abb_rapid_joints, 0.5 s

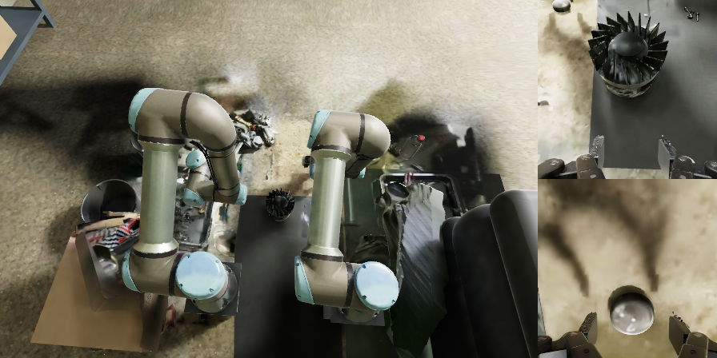R joints 86 -18 92 -165 -100 87, 611 -183 35, -1 -18 -98, 100 -1 -1, 67. L joints 85 -36 129 -187 -118 -95, 428 200 174, 0 -47 -88, -100 0 0, 52. Camera -141 38 1413, 46 3 -89, 6 -100 0
T_ROB_R: MoveAbsJ [86.1,-17.8,92.0,-164.6,-100.4,86.8], vmax, fine, tool0;
T_ROB_R: g_MoveTo 67.4;
T_ROB_L: MoveAbsJ [85.5,-36.0,129.4,-186.8,-117.8,-94.6], vmax, fine, tool0;
T_ROB_L: g_MoveTo 52.4;

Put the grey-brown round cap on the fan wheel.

T_ROB_R: MoveAbsJ [86.1,-15.3,90.3,-165.5,-100.4,86.8], vmax, fine, tool0;
T_ROB_R: g_MoveTo 67.9;
T_ROB_L: g_MoveTo 52.6;
